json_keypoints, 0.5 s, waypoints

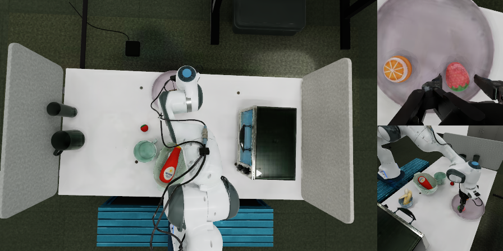R 715 26 29, 0 -1 -100, 25 -97 0, 66. Camera 506 33 1065, 4 -3 -100, 2 -100 3
{"arm": {"points": [716.0, 27.2, 149.1, 704.8, 67.9, 29.0, 726.0, -15.0, 29.4]}}

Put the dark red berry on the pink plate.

{"arm": {"points": [716.0, 28.0, 176.5, 705.2, 68.8, 56.5, 726.5, -13.1, 56.6]}}
